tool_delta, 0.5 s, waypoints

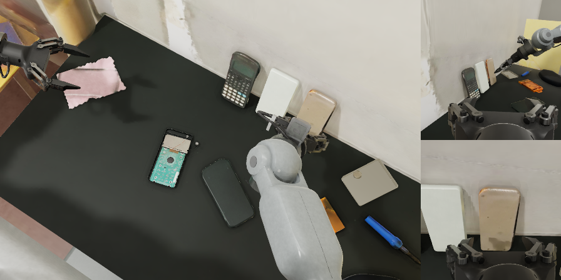R 241 1014 442, 38 72 58, 86 -5 -51, 89. L -290 864 515, 95 28 -13, -11 -9 -99, 89. Camera 1117, 0 93 37, 100 0 0

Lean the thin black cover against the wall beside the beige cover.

R391439405510464454501 L500500500500500500501
